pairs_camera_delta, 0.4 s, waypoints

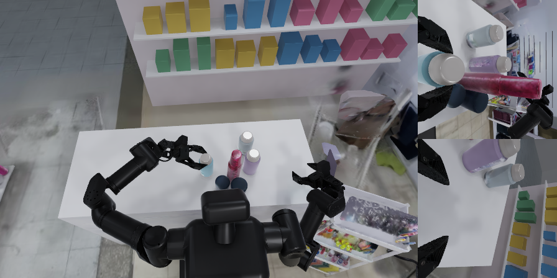R 472 148 1287, -36 -33 87, 89 -40 22, 95. L -10 107 1249, 86 25 45, 2 85 -52, 63. Camera 1302, -2 -51 -86

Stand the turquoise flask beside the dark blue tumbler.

L: position x=+54 y=+2 z=+15 rotation rx=+0.4 ry=+1.3 rz=+1.8 grip=-41
